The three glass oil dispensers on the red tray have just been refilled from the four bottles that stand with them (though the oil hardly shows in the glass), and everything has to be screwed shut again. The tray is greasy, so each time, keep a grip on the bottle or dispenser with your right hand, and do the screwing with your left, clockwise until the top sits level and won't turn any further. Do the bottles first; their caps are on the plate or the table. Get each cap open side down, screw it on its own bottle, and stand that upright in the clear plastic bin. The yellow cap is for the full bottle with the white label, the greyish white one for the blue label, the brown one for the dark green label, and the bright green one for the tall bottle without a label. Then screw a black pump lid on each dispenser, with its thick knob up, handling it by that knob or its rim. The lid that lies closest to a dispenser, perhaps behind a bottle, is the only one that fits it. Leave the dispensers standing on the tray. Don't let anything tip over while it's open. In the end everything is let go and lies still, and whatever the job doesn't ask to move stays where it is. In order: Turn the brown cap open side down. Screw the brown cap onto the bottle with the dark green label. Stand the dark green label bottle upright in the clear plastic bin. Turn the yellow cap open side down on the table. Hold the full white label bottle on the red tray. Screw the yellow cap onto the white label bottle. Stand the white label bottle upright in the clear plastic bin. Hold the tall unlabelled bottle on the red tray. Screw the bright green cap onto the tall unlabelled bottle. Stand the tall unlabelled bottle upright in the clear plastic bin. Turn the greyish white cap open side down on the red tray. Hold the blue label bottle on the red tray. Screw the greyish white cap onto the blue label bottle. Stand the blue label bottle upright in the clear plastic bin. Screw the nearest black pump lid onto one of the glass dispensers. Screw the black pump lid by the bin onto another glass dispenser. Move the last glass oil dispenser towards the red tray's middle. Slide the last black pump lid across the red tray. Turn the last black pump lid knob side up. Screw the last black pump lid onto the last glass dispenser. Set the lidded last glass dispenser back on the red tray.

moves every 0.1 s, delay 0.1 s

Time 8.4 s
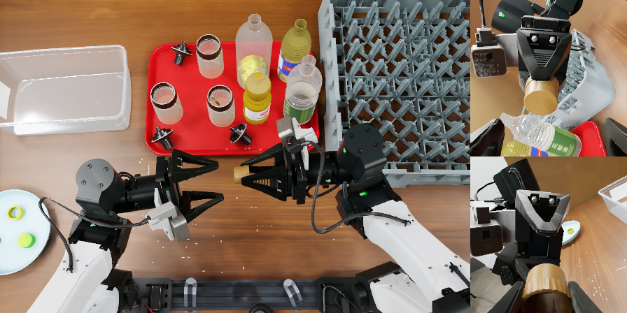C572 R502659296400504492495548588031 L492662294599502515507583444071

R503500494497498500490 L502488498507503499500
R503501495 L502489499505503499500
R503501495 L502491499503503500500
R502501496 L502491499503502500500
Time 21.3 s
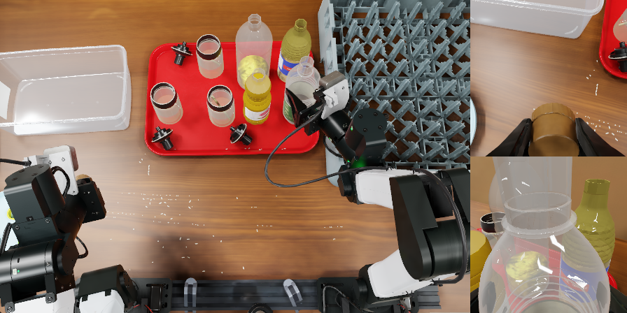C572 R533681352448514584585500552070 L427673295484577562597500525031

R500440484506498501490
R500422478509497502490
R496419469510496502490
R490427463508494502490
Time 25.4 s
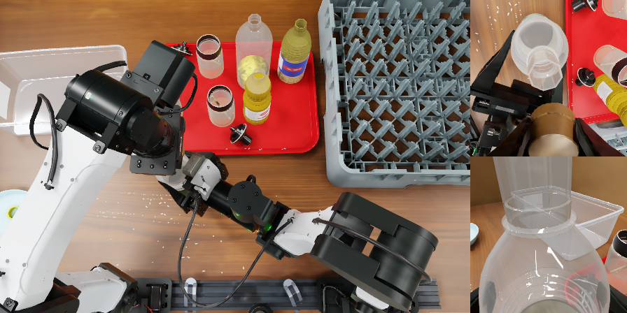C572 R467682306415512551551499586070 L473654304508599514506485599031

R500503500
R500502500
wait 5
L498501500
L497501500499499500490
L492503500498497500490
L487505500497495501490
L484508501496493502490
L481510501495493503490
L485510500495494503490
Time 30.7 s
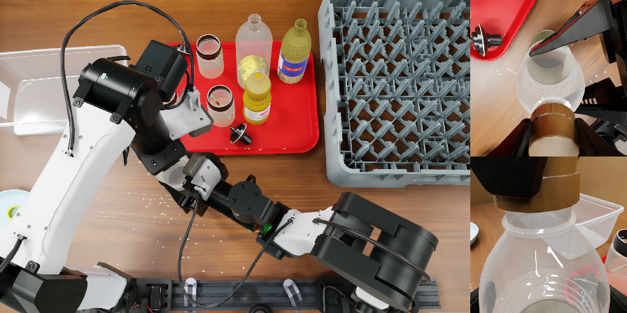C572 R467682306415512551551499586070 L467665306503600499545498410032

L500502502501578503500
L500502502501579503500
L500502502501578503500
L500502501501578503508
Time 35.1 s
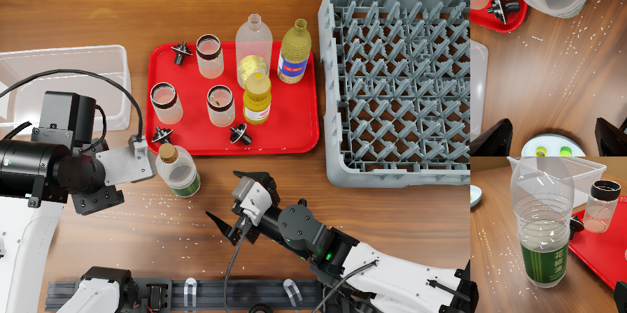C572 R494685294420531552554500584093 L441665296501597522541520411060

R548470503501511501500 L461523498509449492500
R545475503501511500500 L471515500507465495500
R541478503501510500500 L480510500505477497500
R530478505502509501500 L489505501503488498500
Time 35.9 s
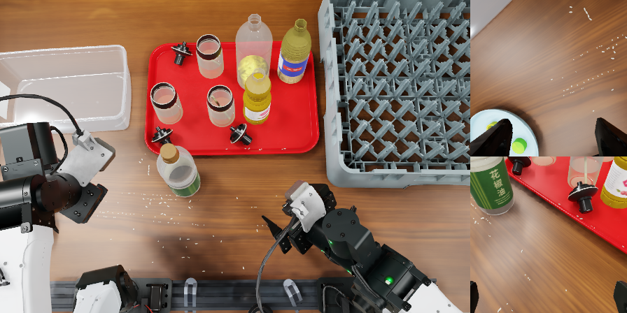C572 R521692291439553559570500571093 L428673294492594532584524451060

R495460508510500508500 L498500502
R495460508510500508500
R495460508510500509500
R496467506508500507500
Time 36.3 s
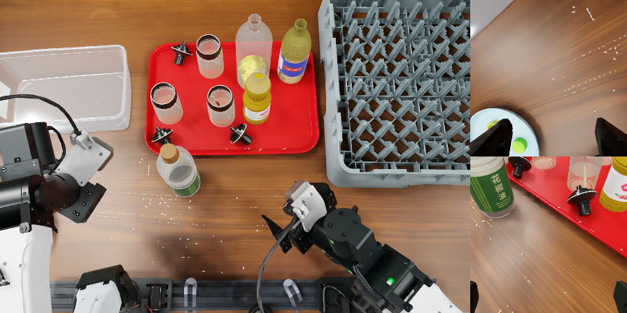C572 R521689292438551560570500571093 L427673295492594532585524452060

R497480504505500504500
R498490502503500502500
R499495501
R500498500
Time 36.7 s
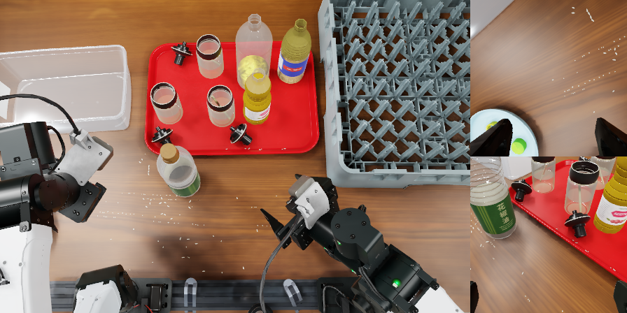C572 R520683293436545563570499571093 L427673295492594532585523452060

hold
hold
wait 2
L507498501502496497500
L514496502504491493500
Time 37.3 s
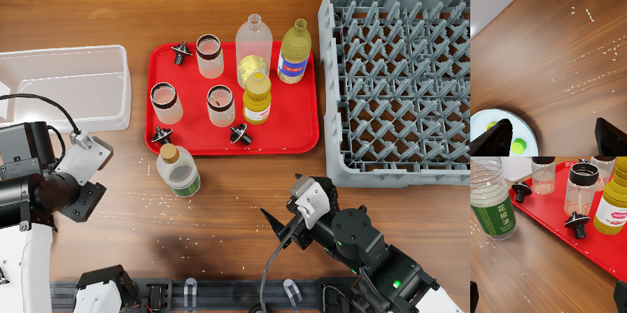C572 R520682293436544563570499572093 L427673295492594532585523453060

L532492501509488486500
L547488500514487480500
L559486498521491475500
L565486496523494472500
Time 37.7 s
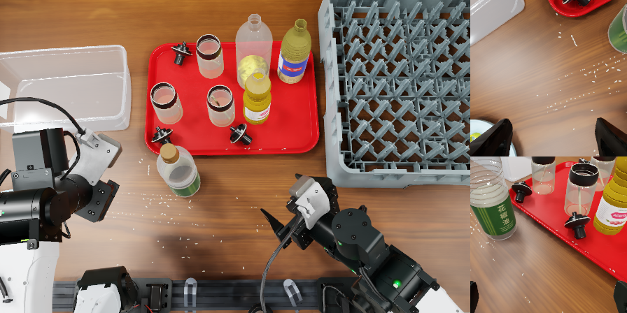C572 R520682293436544563570499572093 L437671296501590543590518461060

L563485500524500472500
L558483505523504473500
L541484509518503479500
L528488509512503485500
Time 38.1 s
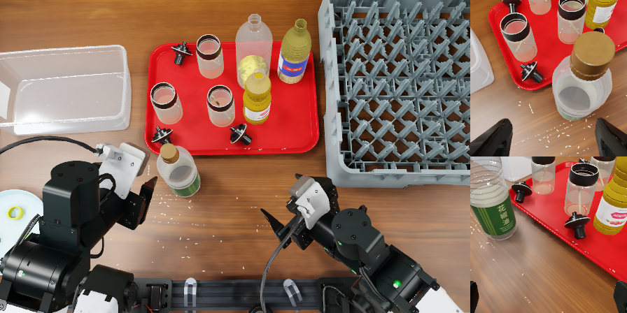C572 R520682293436544563570499572093 L459662299530564571591505458060

L514494505506500491500
L507499500501500496500
L503501497
L502501498
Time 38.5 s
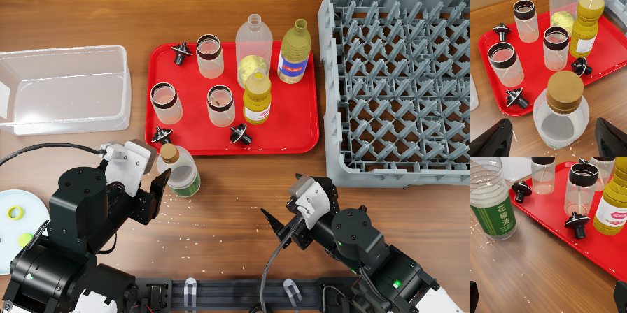C572 R520682293436544563570499571093 L462661301534558574591501458060

L502501498
L501501498
hold
hold
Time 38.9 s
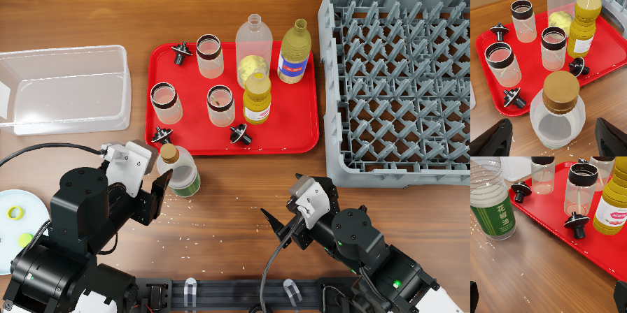C572 R520682293436544563570499571093 L463661301535558574590500457060

hold
hold
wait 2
L500502502500498500500
L499504505499497500500
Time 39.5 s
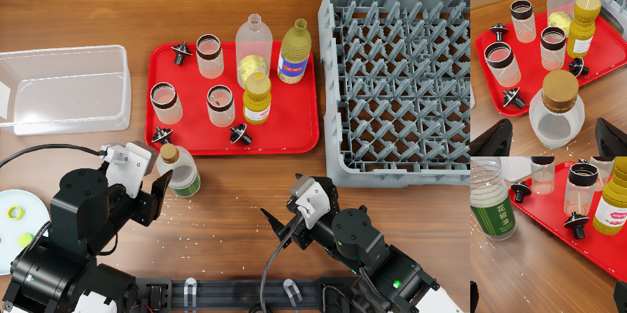C572 R520682293436544563570499571093 L463661300535558574590500457060

L505508511499497501500
L511511516499499501500
L514516519
L513517520498500501500
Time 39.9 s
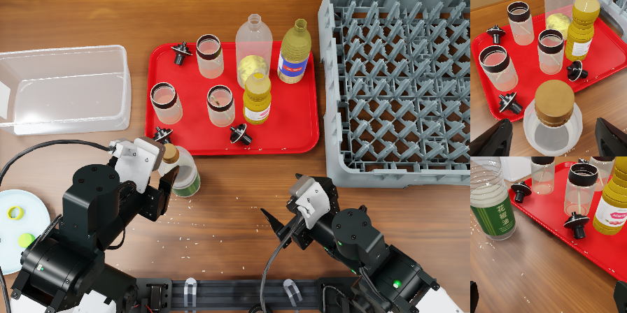C572 R520682293436544563570499571093 L466663304535557574590500457060

L509511516
L505506512500499500500
L502502507
L500501504
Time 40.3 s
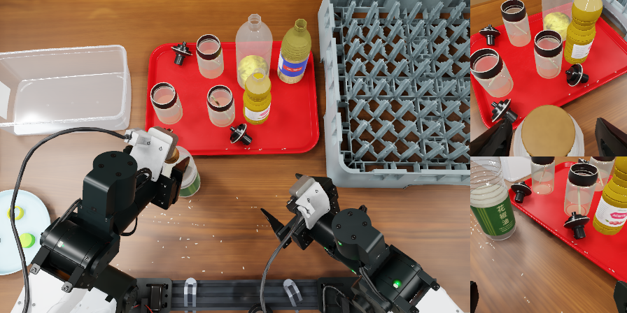C572 R520682293436544563570499571093 L470666308536558573590499457060

L500501502
L500500502
L500500502
L500500503
L500500502
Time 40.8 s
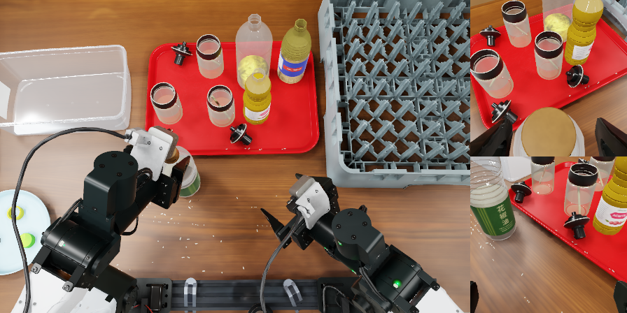C572 R520682293436544563570499571093 L470666309535558574590499457060

hold
hold
hold
L500500501500501500460
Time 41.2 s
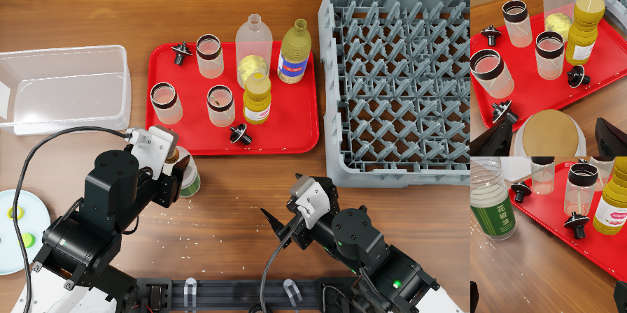C572 R520682293436544563570499571093 L470667309535558574591500458060

L500500501500501500460
L500500500500501500461
L501500500500501500470
L501500500500501500470
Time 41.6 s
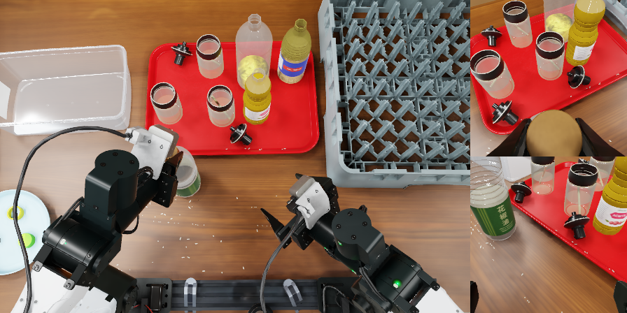C572 R520682293436544563570499571093 L470666309535558574591500458031

L500500500500500500470
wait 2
L502492500501502500490
L503485500502503500490
L501466500503503499490
L498448501504503499490
L483431507506497498490
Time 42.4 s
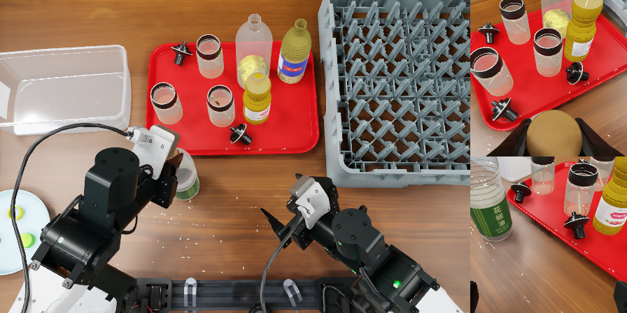C572 R520682293436544563570499571093 L470665308535561571590500456031

L470424513506492498490
L451430519506482498490
L441439524505476499490
L434447526504471500490
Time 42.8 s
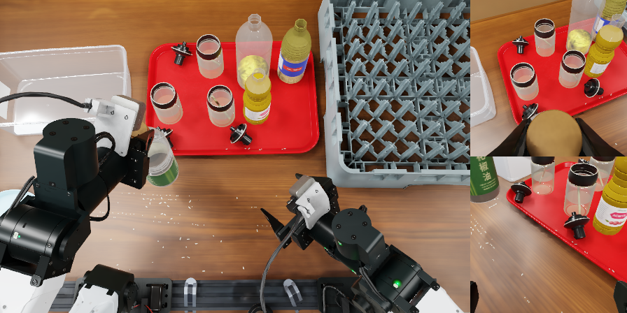C572 R520682293436544563570499571093 L457647313524560576595500470031

L430450529504469500490
L430454530504469500490
L430457529504470500490
L431462529504473500490
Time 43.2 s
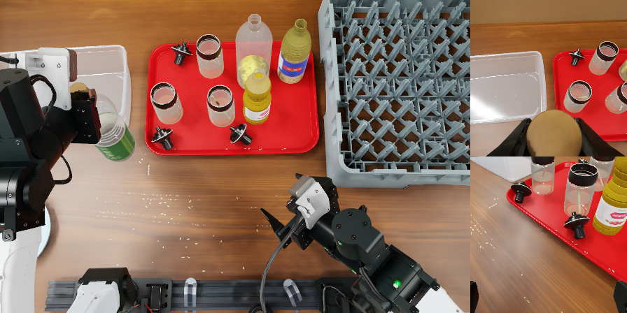C572 R520682293436544563570499571093 L436636324499562579600500501031

L430468530504475501490
L427477530503477501490
L424482531503478501490
L421482533505479501490
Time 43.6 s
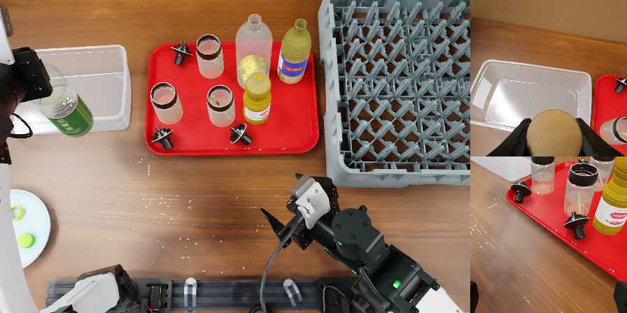C572 R520682293436544563570499571093 L413632336479563575596500527031

L421481534506480502490
L429480530506482502490
L437480525506484503490
L453479516506488503490
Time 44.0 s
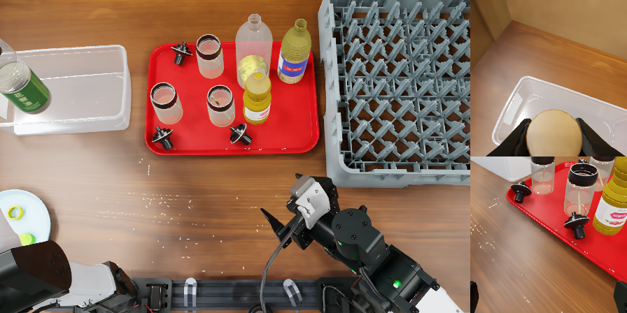C572 R520682293436544563570499571093 L389633348465563569590500545031

L466479509506491503490
L480478502505494503490
L488478499505495502490
L492480497505496502490
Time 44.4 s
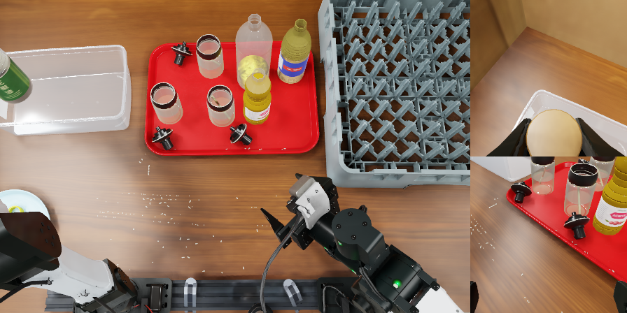C572 R520682293436544563570499571093 L380632353460562568587501550031

L493483496504496502490
L493484496504496502490
L493484496504496502490
L494485497503497502490
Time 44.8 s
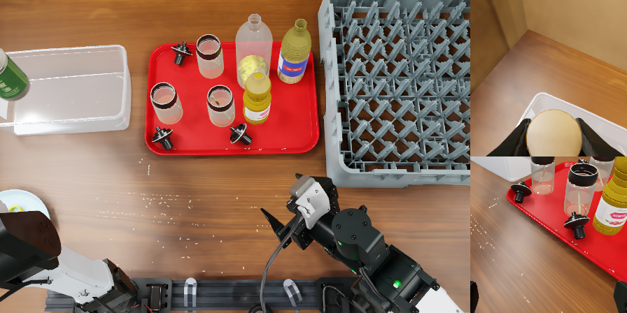C572 R520682293436544563570499571093 L379631353459561568586500551031

L496489498502498501490
L498495498
hold
L500503500
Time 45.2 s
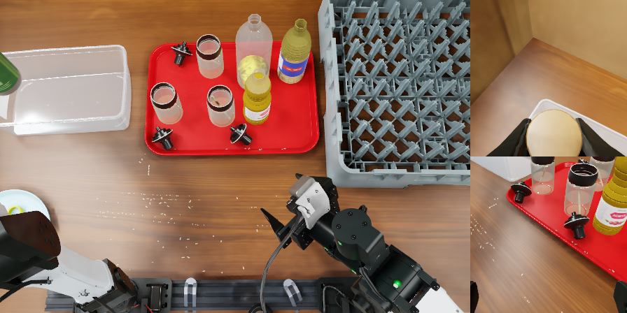C572 R520682293436544563570499571093 L378627352457558569585500553031

L501503500
L501502501
hold
hold
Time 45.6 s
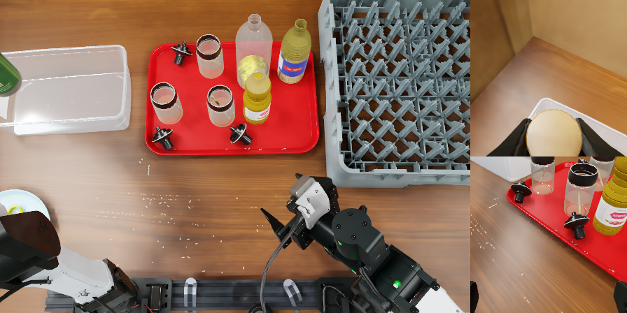C572 R520682293436544563570499571093 L378627352457559568585500553031

hold
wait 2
L502505498
L502512496499502499490
L501529490498502499490
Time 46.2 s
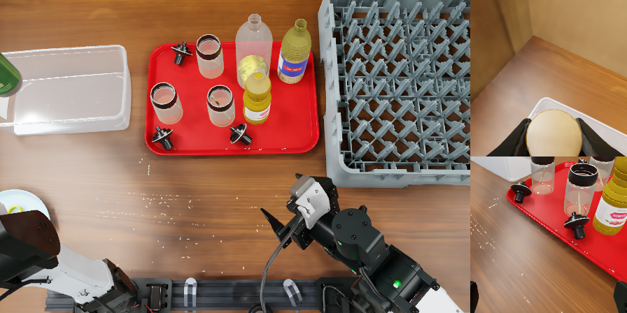C572 R520682293436544563570499571093 L378628352457559568585500553031

L500539483497502498490
L498546479498501499490
L499548480
L502551484500502500490
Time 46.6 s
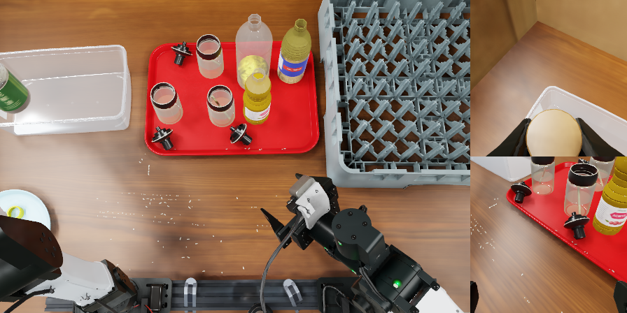C572 R520682293436544563570499571093 L374642349456561566583500555031

L506556488
L507552492500503500490
L508547493500503500490
L507533493501503501490
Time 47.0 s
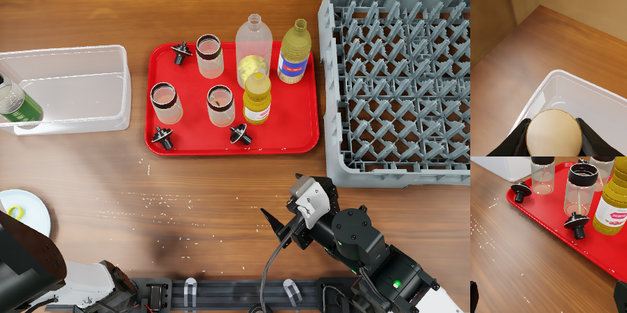C572 R520682293436544563570499571093 L374661348456561566583500556031

L506523494502503501490
L506517494501503501490
L507518493499503500490
L507515493498503499490
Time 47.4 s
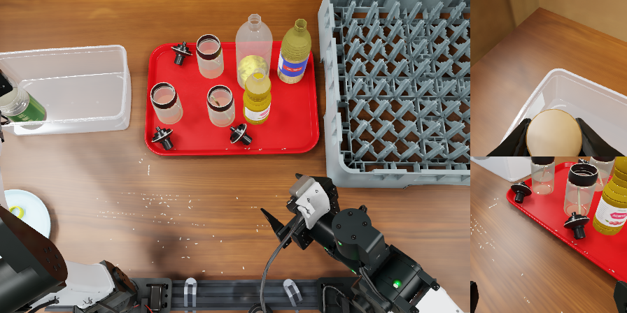C572 R520682293436544563570499571093 L373665348454557569583500556031

L507513493497503499490
L507510493497503498490
L507508493497503498490
L507508493497503498530
L507508493497503499530
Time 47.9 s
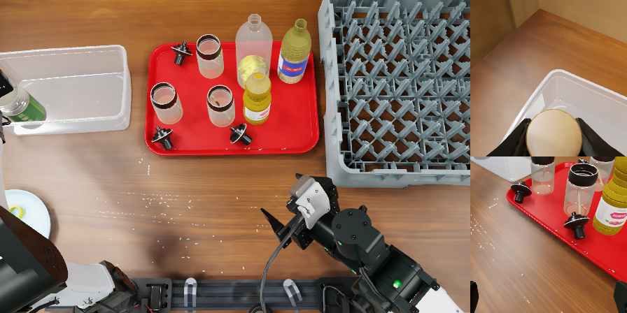C572 R520682293436544563570499571093 L373665348454556569583500556033

L510501491498504499524
L511493489499504500500
L519487481498509501500
L524482475497514503500
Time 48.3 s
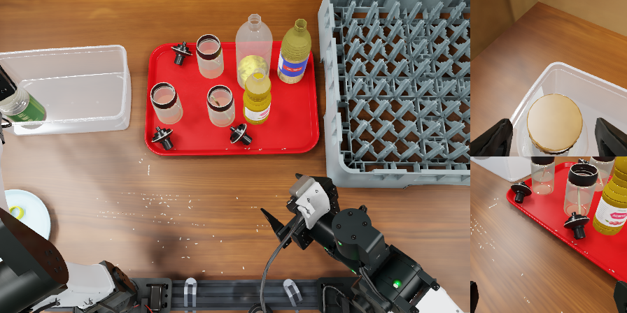C572 R520682293436544563570499571093 L375666346456559568584500555060

L524497463491521503500
L522518455485527503500
L513546444478529502500
L508560440475530501500
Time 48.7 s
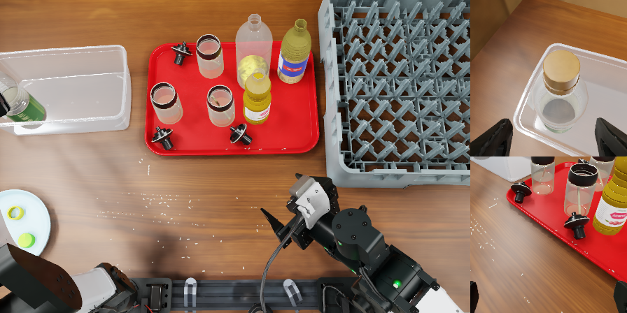C572 R520682293436544563570499571093 L377663334464565567590506542060

L505565435474530500500
L504566434474531499500
L504569433473530496500
L506574432473530493500
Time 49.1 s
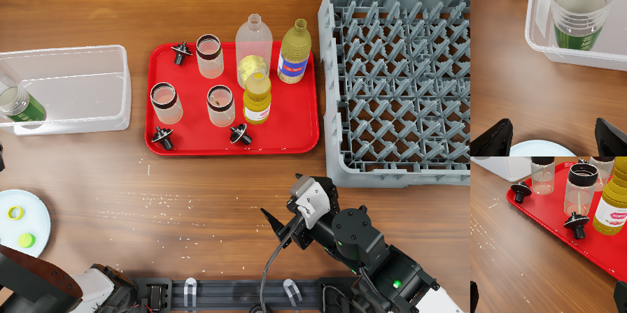C572 R520682293436544563570499571093 L374680311479584550597512520060

L510567439477525491500
L512559444480521490500
L513543459486515491500
L514533470491510491500
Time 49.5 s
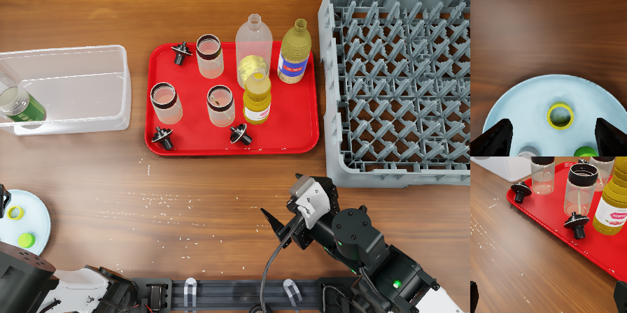C572 R520682293436544563570499571093 L372698292494595531600506500060

L515523483495507493500
L516517490497505494500
L517514493498503494500
L517514493498503494500
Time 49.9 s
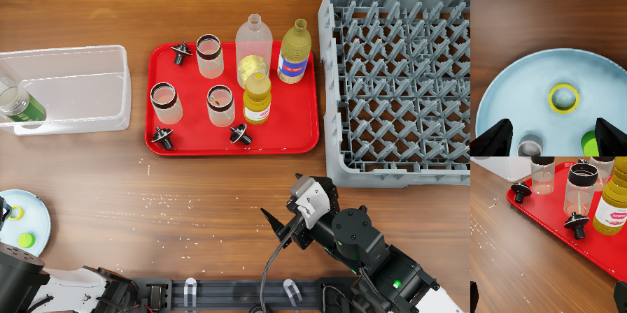C572 R520682293436544563570499571093 L371701288497596527600505495060

L517514493498502494500
L517514494498502494500
L513510496499502495500
L507506498500501497500
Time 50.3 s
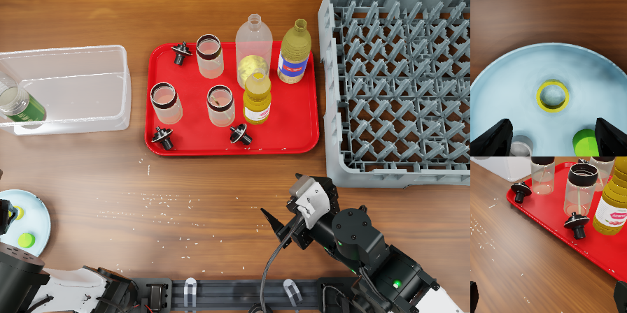C572 R520682293436544563570499571093 L374704287500597525600501493060

L504503499
L502501500
hold
L501500502
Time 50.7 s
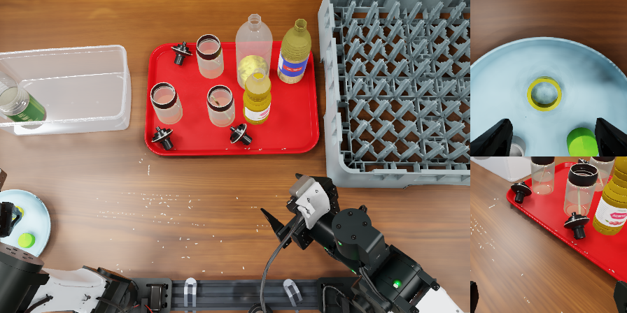C572 R520682293436544563570499571093 L375705286502597524600500492060

L501500502
hold
hold
hold
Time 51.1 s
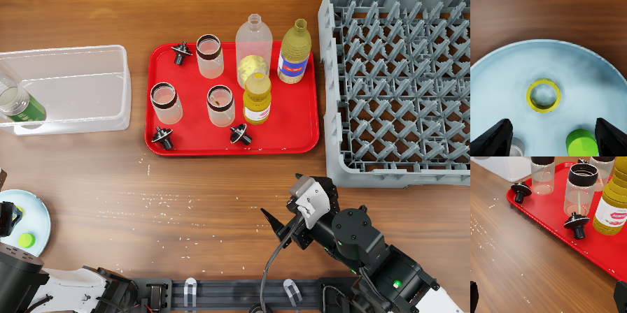C572 R520682293436544563570499571093 L376705286503597525600499492060

hold
L500502500
L500504500500499499500
L501512500
L500518501499499498500
L499523504
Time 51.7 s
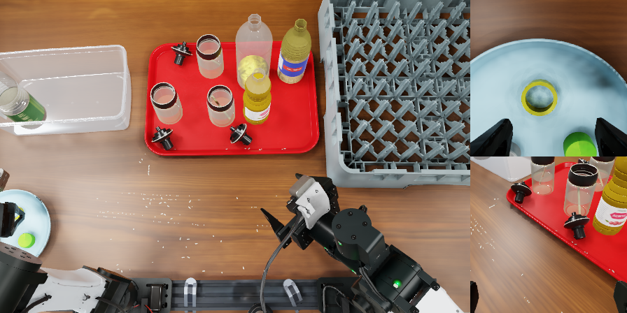C572 R520682293436544563570499571093 L376707286504597525600498492060

L497524506
L496520508500499501500
L496515508500500502500
L496509507
